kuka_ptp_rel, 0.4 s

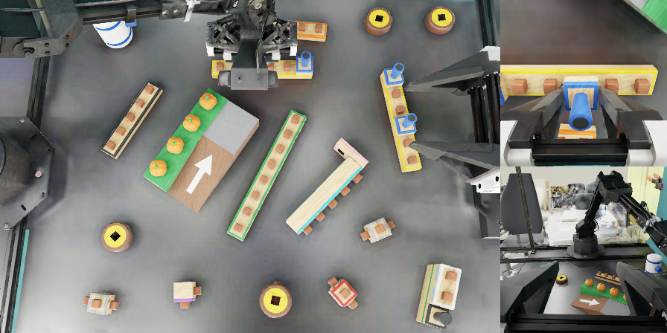R joints -2 -58 69 1 -17 2, 6 -185 333, 2 99 11, 100 -1 -4, 61. L joints 26 37 -13 0 66 115, 223 15 39, -1 1 -100, -2 100 1, 30. Camera -167 -22 774, 25 5 -97, 3 -100 -4

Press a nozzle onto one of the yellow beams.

L: PTP_REL {A1 0.02, A2 0.21, A3 0.14, A4 -0.04, A5 -0.24, A6 0.15}
L: GRIP(0.0)
